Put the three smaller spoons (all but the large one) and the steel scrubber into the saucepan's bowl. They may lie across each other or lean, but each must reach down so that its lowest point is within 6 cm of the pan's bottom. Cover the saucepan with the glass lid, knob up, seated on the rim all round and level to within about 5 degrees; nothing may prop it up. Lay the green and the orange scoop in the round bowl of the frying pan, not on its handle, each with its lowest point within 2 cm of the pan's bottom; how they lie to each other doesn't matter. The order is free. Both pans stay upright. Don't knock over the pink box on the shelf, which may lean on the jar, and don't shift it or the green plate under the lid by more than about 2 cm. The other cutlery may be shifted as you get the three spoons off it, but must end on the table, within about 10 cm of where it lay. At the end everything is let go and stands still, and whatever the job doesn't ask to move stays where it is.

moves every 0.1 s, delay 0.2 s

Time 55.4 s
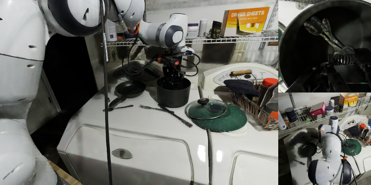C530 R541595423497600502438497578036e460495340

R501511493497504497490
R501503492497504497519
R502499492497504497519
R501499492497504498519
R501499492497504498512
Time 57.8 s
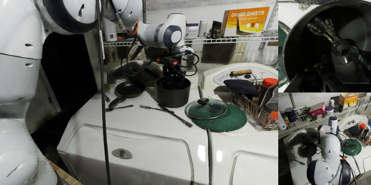C530 R542588421501600501441500581056e458493339

R529472470499530502506
R533492468499535503500
R533501469500537504500
R535505470501537504500
R537506470501537504500
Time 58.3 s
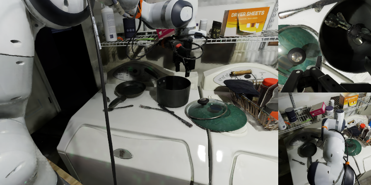C530 R553572409503600499475501597073e458490334

R543511466501533504500
R547516463501528504500
R544520468501518504500
R538522474501510504500
R524516489501505503500
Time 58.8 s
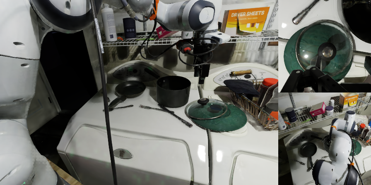C530 R567574394503600499512501599073e462493333

R513510501502502503500
R505504508502500503500
R502501510502499502500
R502501509502499503500
R501502509502499503500
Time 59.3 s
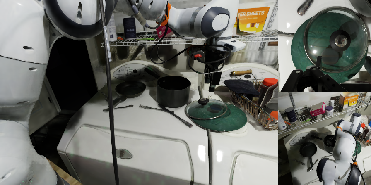C530 R574579387502600498519501598073e468497333

R501502507501499503500
R501502504
R501501501
hold
R501499498
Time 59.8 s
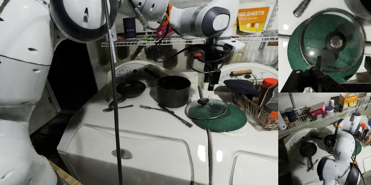C530 R574579390500600499519501598073e469498334

R500499498
hold
hold
R498500500
R498500500
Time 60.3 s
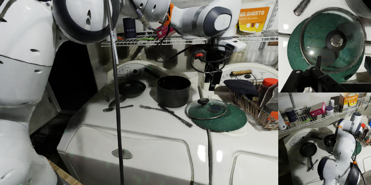C530 R575579389500600500518501598073e469499334

R498500500
R498500500
R495506500498500496500
R493512501496500491500
R489521501493500485500
R485527499490501480500
R483527496491502480500
R482526494492502482500
R488523490495502487500
R494520488497502491500
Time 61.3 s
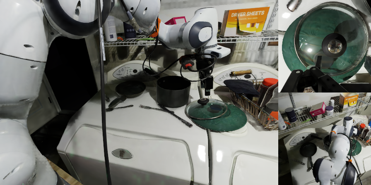C530 R573589392516598491517506598073e464496337

R500519488499502493500
R504519489500502495500
R504512492500502495500
R503507495500501496500
R503503498500501496460
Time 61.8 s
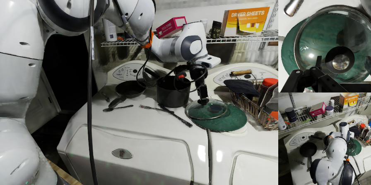C530 R571598389523597488518508598073e461494338

R503500499500501496460
R503500499500501496460
R503500499500501496460
R502500499499501497460
R501500498500501498460
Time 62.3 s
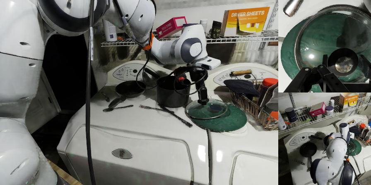C530 R572599389524596488518508598054e461494338

R501500498500501499460
hold
hold
hold
hold
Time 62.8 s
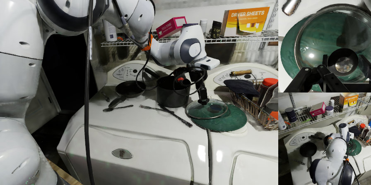C530 R572599389526596488519507598054e461494338

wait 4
R502492497
R503483495
R504473494501500502490
R505464494501500504490
R504448495504499509490
R503435499507498514490
R499423506510497519490
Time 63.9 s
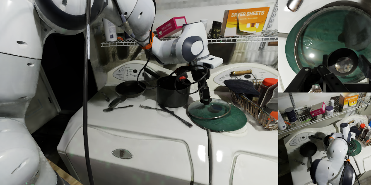C530 R574594385524596487522508597054e461493336

R495416512512496521490
R479430531511495518490
R465447548509494514490
R452470561507494509490
R443485567505495506490
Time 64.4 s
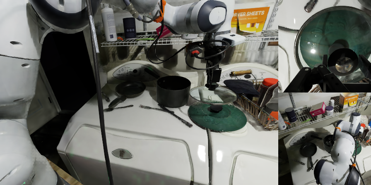C530 R573573384506600495523503597054e463492332

R439491566503497504490
R436491563503498504490
R437489557502499503490
R439488552502499502490
R448487543
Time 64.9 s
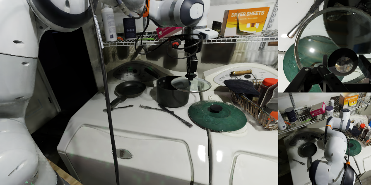C530 R555571406501600498519502598054e458492336

R455487536
R470487523
R482487513
R490487506
R494486504
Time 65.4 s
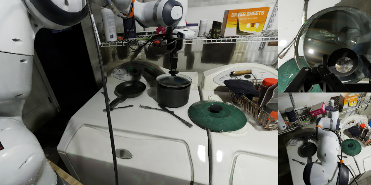C530 R540571420500600498519502598054e453490338

R494487504
R494491503
R496496501
R498500500
R500503499
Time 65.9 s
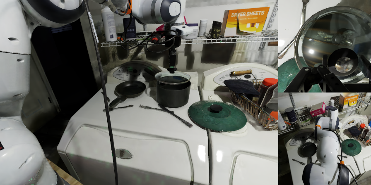C530 R538567421501600500518500598054e452489337

R500503499
hold
hold
hold
hold
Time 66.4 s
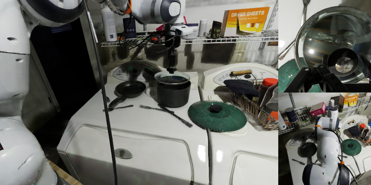C530 R537568421500600500518500598054e452489337

R502506501501500501490
R504513501
R505516501
R505518503502500501490
R505517505503500501490
R504515506503499500490
R503510507504499500490
R502506507504499500490
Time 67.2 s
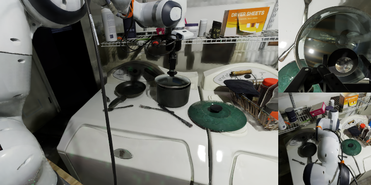C530 R538573419499600498519502598054e453490338

R502503506504499500490
R502502506504499500490
R502502506504499500490
R502502506504499500490
R501501504503499501490
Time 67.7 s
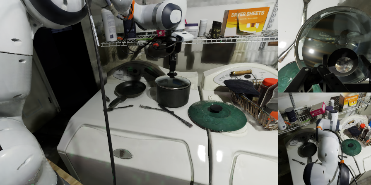C530 R538574420499600499519501598054e453490338

R501501502
R501500501501499500519
R501500501500499500519
R500500501500499500519
R499501500499500500512
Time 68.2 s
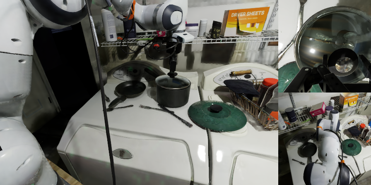C530 R539574421499600502519498598057e454490338

hold
R499502499
R499502499
R499502499
R499502499
R499502499
R499502499
R499502499
R500502499
hold
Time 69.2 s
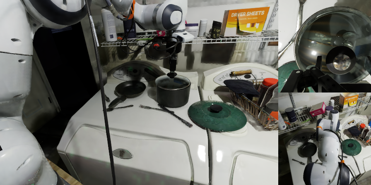C530 R539574421499600502518498598073e453490338

hold
hold
R501499499
R502499499
R502499499
R501499499
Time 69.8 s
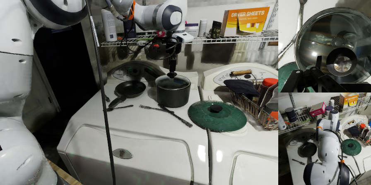C530 R538575421498600502518499598073e453490338

hold
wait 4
R497486500
R494474501
R486457509501496498478
R477445517503493495478
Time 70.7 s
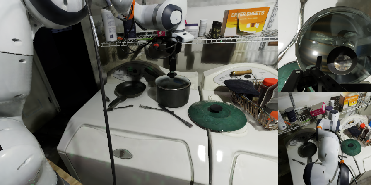C530 R539573421499600501518499598073e453490338

R467444531504487491481
R459448540505483487490
R455455547505480485500
R455460551506478484500
R457463552507477484500
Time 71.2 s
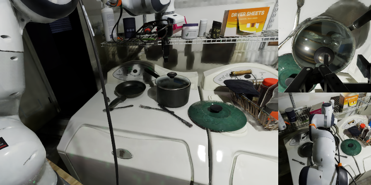C530 R530555431508600504506495600050e447486336

R458465550507476484500
R460464550507476484500
R461463550506475484500
R467462551506478486500
R474460553505480488500
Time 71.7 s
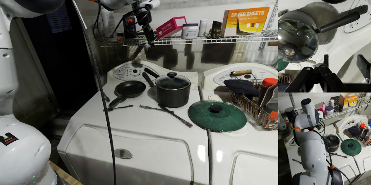C530 R512538453528595517476490597050e439484337

R487461555504484491500
R498463558503487493500
R508470555501491495500
R513476552500493497500
R512486540500495498500
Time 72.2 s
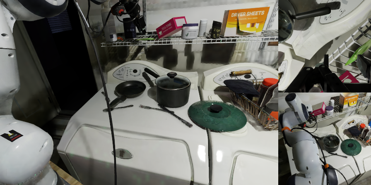C530 R504524468535590526461488591050e437486341

R510494529500495499500
R506498519500496500500
R504498511500496500500
R503498508501496500500
R502498505501495500500
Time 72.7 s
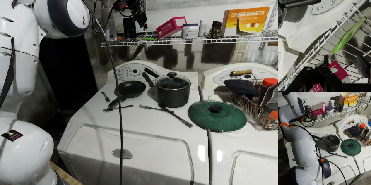C530 R506519478536589526460490591050e441497355

R501500503500496501500
R501501502500497501500
R500502502
R499503501
R498502501
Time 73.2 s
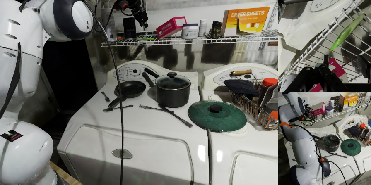C530 R508518480536589527456491589050e442500356

R498500500
hold
hold
hold
hold
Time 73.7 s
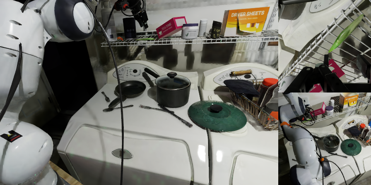C530 R507519480535589527456490589050e443500357

R503509503
R506518507
R510529511500501500500
R514536515
R515537516
R515534516502502500500
R512526512
R509518510
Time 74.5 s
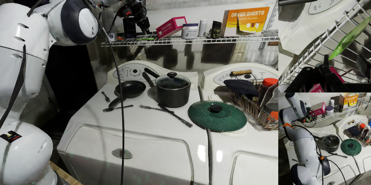C530 R510529483535590526456491589050e444504359

R507512508
R505510507
R504506506
R503504505
R503502504
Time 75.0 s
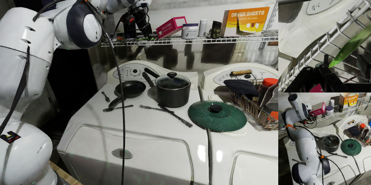C530 R513536486534590526456491589050e446506361

R502501504
R502501504502502499460
R502501504502502499460
R502502503501502499460
R502502501501502499463
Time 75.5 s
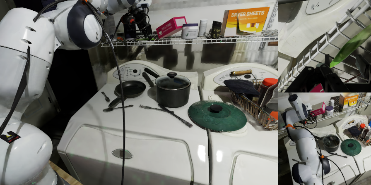C530 R513536486534590527456490589043e446507361

R501501500500501499472
R501501499500501499482
R500501498499500499484
R500501498499500499484
R499501498499500500484
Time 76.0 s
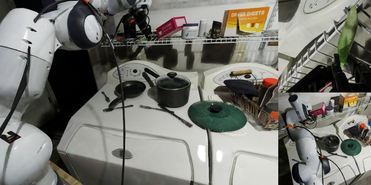C530 R514536487535589528457489590017e446507361

R499501498
R499501498
R499501498
R499501498
R492497495
R485492492
R478488489
R473483486
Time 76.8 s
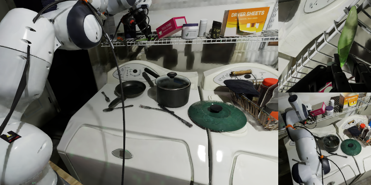C530 R513536487535589527457489590017e445506361

R474479480
R477476474
R479475466
R481474459
R482476459
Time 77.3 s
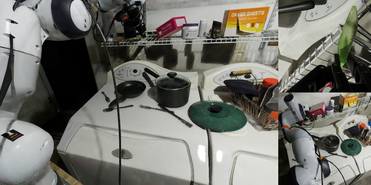C530 R504531482534590527458489590017e440496353

R482478460
R487485472
R491491483
R495495493
R498497499
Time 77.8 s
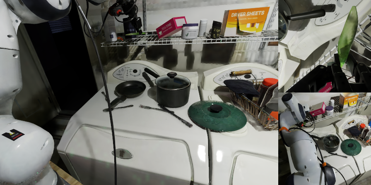C530 R499525470534590526458490590017e436486342

R499496502501500497490
R499494503502500497490
R498493502
R498494501
R500496499
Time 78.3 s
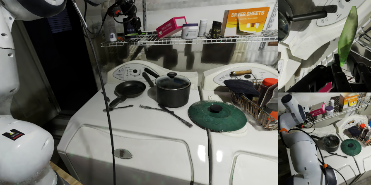C530 R499525469535590526458490590017e435485340

R501498499
hold
hold
hold
hold
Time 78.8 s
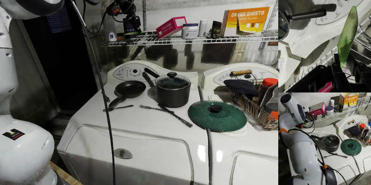C530 R498524469536589527458489590017e434484339

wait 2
R489504496500493500490
R478508491500487500490
R462519482499477501490
R448526474499469501490
R444540470499464502490
R446551468499461501490
R458564471499462501490
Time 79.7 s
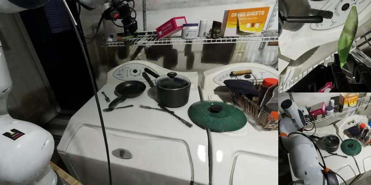C530 R488531467529589536437490577017e432480331

R469573476499463501490
R479577482500465500490
R484578487501466500490
R487577492501467500490
R488576496501467500490
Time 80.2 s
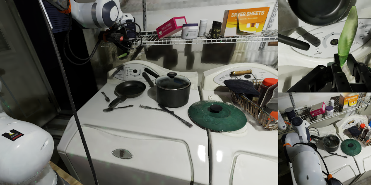C530 R477555460512590542412489547017e430476323

R490576500501467499490
R491577503502467499490
R492575505502470499490
R493574507502473500490
R495564509502481500490
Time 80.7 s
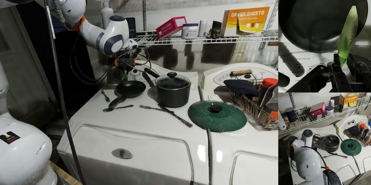C530 R473585455494590543401489509017e433479330

R497554511503488500490
R498540514503493500490
R498529514503495501490
R499515515503496501490
R500505515504497501490
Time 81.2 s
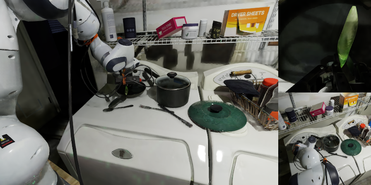C530 R471610453488591540401490492017e439486340

R500499515504498501520
R500498513503498502520
R499498513503498502520
R499498513503498502511
R499499511502498501500
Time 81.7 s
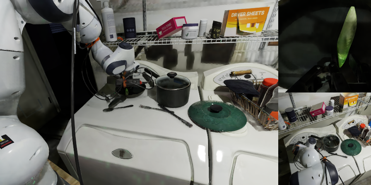C530 R471611454487590541401490491034e440487342

R500500507
R499501504
hold
hold
hold
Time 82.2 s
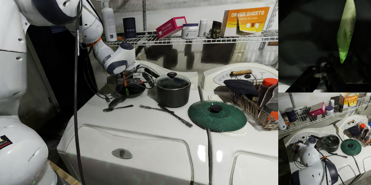C530 R471611457486589543401490489037e441488343

R499499498
R499499498
R499499498
R500499498
R500499498
R500498498
R500498499
R500498499
R500498499
R500498499
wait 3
R500501498
